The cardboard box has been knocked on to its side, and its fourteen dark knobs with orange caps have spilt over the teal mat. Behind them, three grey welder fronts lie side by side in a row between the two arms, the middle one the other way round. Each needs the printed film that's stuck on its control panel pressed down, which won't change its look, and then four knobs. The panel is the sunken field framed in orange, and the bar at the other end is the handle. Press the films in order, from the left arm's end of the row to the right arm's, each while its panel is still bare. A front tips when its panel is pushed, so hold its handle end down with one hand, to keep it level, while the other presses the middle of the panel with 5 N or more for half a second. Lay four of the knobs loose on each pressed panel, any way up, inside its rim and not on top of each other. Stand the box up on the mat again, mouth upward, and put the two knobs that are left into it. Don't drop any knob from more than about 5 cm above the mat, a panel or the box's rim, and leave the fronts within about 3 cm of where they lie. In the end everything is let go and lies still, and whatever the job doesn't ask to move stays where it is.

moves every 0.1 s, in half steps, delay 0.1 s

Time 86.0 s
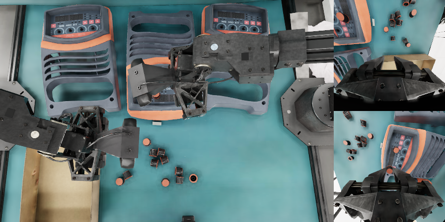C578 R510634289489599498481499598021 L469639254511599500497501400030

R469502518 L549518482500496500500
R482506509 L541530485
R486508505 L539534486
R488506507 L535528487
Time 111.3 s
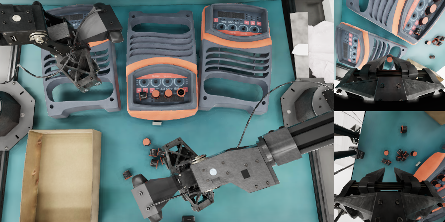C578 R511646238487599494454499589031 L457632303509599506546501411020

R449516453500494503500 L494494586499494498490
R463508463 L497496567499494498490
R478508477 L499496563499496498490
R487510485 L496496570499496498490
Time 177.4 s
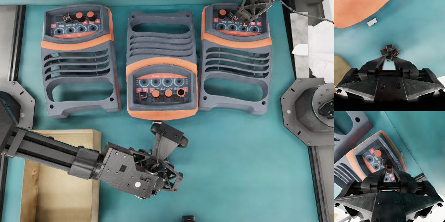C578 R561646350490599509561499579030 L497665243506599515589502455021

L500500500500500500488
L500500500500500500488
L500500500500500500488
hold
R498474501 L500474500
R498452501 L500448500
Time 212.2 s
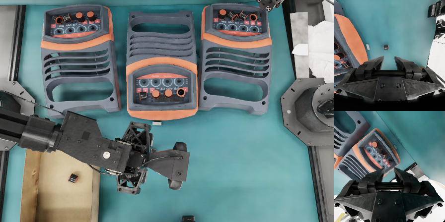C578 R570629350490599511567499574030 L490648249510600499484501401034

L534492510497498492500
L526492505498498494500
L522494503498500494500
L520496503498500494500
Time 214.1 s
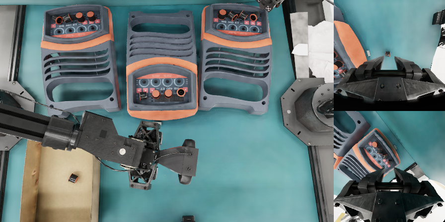C578 R570629350490599511567499574030 L494653250511599499485501401034

L507486502
L506488501
L506488498
L506488498
L504488499
L504488499
L506488498
L504488499
L504488499
L504488499
L503508500
L500524503
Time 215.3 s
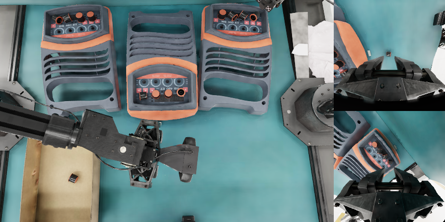C578 R570629350490599511567499574030 L494653250512599499486500401034

L496530505
L495534504
L497536502
L497536502
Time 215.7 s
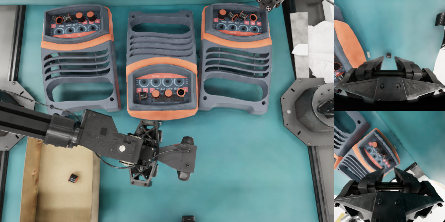C578 R570629350490599511567499574030 L494658250514599498486500401034

L496530501
L496528501
L494528502
L494528502
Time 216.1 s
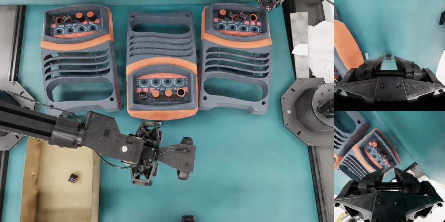C578 R570629350490599511567499574030 L494661250514599498486500401034

L496528501
L496524501
L496518501
L496512501
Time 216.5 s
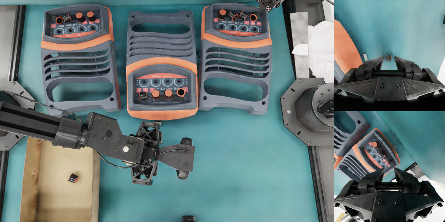C578 R570629350490599511567499574030 L494663250514599498486500401034

L496510501
L496510501
L496510501
L496510501
L496510501
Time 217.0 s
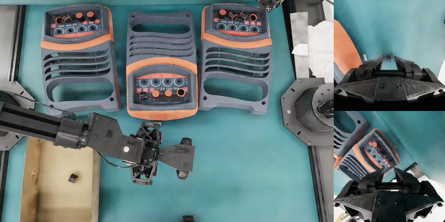C578 R570629350490599511567499574030 L494664250514599498486500401034

L496506501
hold
hold
hold
L500502500500500500474
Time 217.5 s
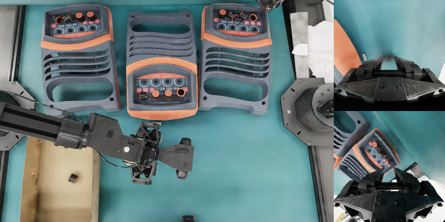C578 R570629350490599511567499574030 L494664251513599498486500401034

L500502500500500500474
L500502500501500502485
L500502500501500502491
L500500500500500500491
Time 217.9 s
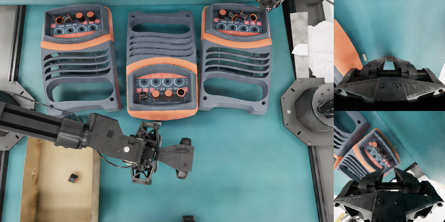C578 R570629350490599511567499574030 L494664251513599498486500401018

L502500499500500500491
L500480500
L500456500
L502416499500502500490
L512378496498504497490
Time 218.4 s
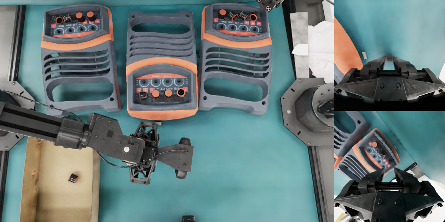C578 R570629350490599511567499574030 L492661251509600500485501401018

L502360493498506497490
L489356495499506498490
L462388493
L442422488499504498490
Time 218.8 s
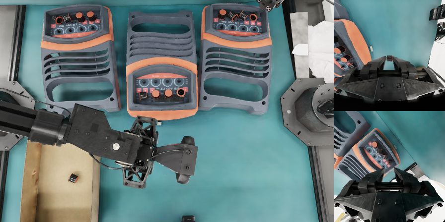C578 R570629350490599511567499574030 L490641251508600499483501402018

L431450484
L423466482500506500490
L418476483
L417480484500504500490
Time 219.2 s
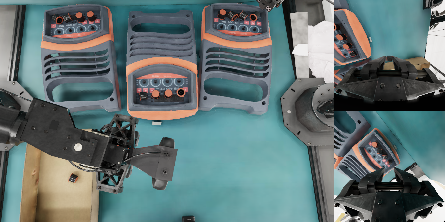C578 R570629350490599511567499574030 L477636250507600499479501402018

L418482486
L417484484498504501490
L419486485
L418488483500504503490
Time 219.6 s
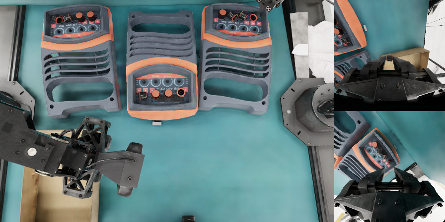C578 R570629350490599511567499574030 L462633248506600499477501403018

L417488484
L419488485501502502490
L446490490
L454500491501502502490
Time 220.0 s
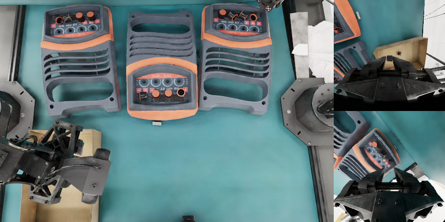C578 R570629350490599511567499574030 L450631246506600499475501403018

L455508493
L457508492501502504490
L464506492
L470506492
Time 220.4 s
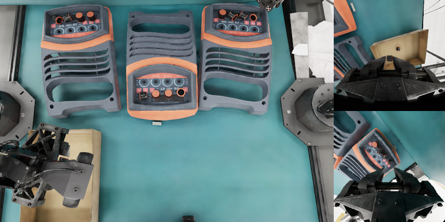C578 R570629350490599511567499574030 L442633245504600500474501403018

L478504494
L485508493
L492514496
L495516496
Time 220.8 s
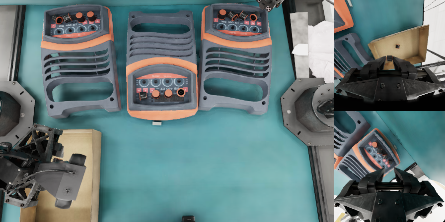C578 R570629350490599511567499574030 L440634245504600500474501403018

L495518496
L494520495
L496514495
L496510495
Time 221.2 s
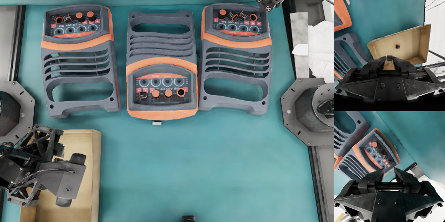C578 R570629350490599511567499574030 L440636245505600499474501403018

L496508495
L496508498
L498506497
L498506497
L498506497
L498506497
L498506497
L498504497
L499504498
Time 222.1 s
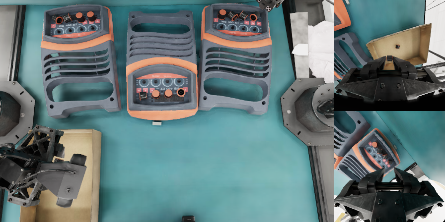C578 R570629350490599511567499574030 L440636245504600500474501403018

hold
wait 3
L499522498
L500542500
L500562500
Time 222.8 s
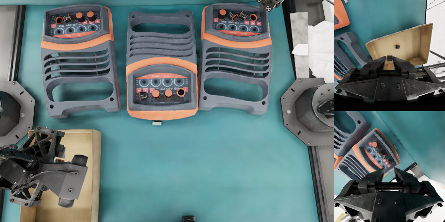C578 R570629350490599511567499574030 L440640244504600500474501403018

L500568500
L500548500
L501542502
L501542502
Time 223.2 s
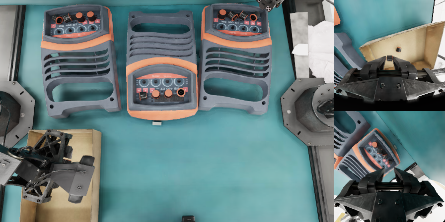C578 R570629350490599511567499574030 L440649244504600500474501403018

L501540502
L500534503
L498530501
L500526503
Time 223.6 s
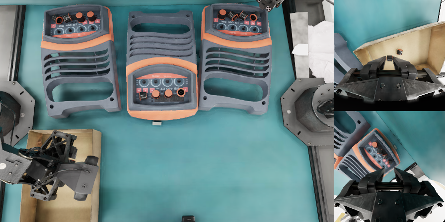C578 R570629350490599511567499574030 L440656244504600500474501403018

L500518503
L500514503
L500516503
L500518503
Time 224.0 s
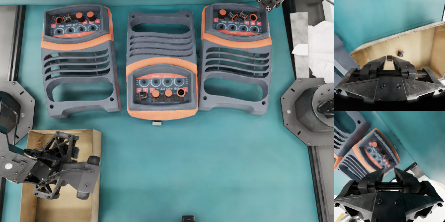C578 R570629350490599511567499574030 L440659244504600500474501403018

L500518503
L500510503
L500506503
L498502504
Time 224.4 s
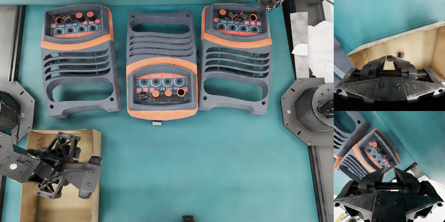C578 R570629350490599511567499574030 L440661244504600500474501403018

L498502504
hold
hold
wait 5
L500498500500500500514
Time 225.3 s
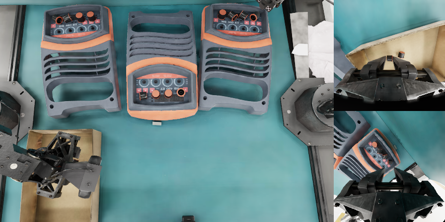C578 R570629350490599511567499574030 L440661244504600500474501403019

L502498499500500500514
L500498500500500500510
hold
hold
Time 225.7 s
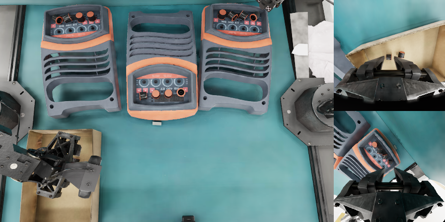C578 R570629350490599511567499574030 L439661245504600500474501403030

hold
hold
L502478499
L502456499
L505420496
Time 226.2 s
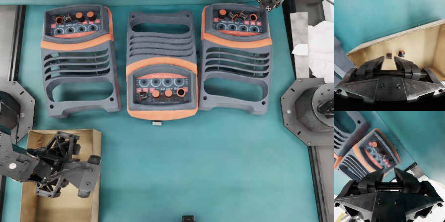C578 R570629350490599511567499574030 L438659245502600501474501403030

L508394494
L508380494498500497509
L508374494498500497509
L508380494498500497522
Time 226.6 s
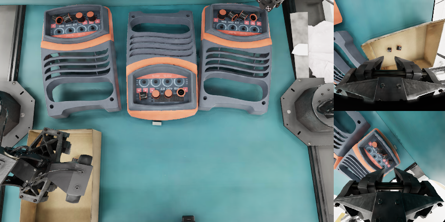C578 R570629350490599511567499574030 L439638245503600501475501403042

L506386495498502497518
L506412495498502497517
L506432495498502497509
L506460495498502497505
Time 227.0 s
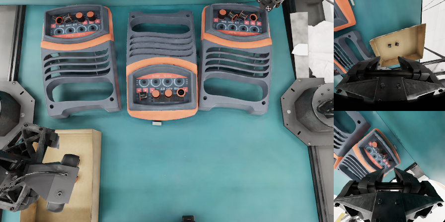C578 R570629350490599511567499574030 L439625245503600501475501403062

L506478495
L506486495
L506488495
L506490495
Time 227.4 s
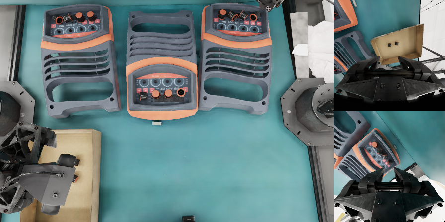C578 R570629350490599511567499574030 L439624245503600501475501403062

L508490494
L508490494
L508490494
L508490494
L508490494
L505492496
L503496498
hold
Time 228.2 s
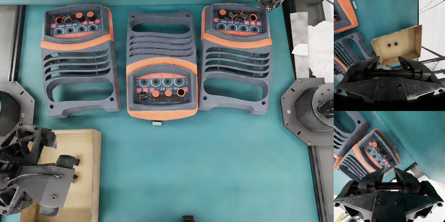C578 R570629350490599511567499574030 L440623244504600500474501403062

hold
hold
hold
hold
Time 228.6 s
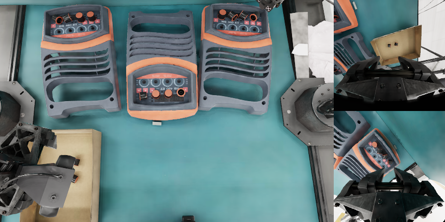C578 R570629350490599511567499574030 L440622244504600500474501403062

hold
hold
hold
hold
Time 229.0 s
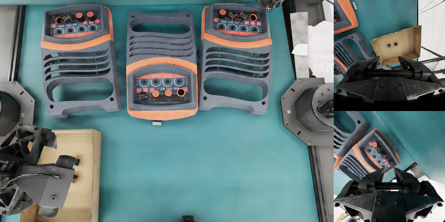C578 R570629350490599511567499574030 L440622244504600500474501403062

hold
hold
hold
hold
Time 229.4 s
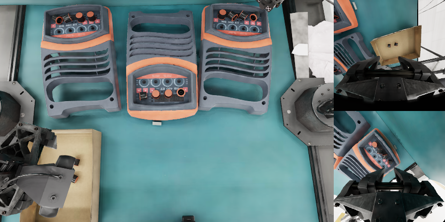C578 R570629350490599511567499574030 L440622244504600500474501403062

done
